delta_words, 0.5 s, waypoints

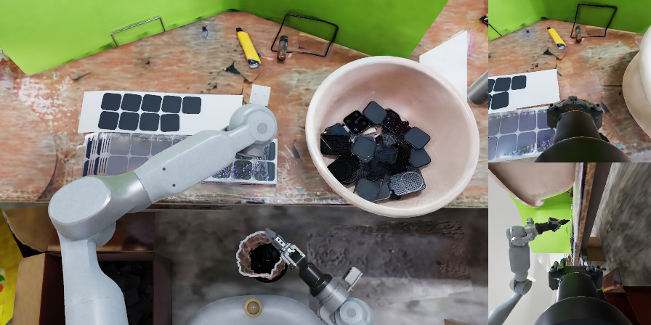R 63 1045 152, -70 0 71, 1 100 0, 47. L 37 1023 428, 7 93 36, 98 0 -17, 0. Camera 1054, 0 95 31, 100 0 0

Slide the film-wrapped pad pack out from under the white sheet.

R right 0 close 1 L right 2 down 14 near 51 tipaway 0
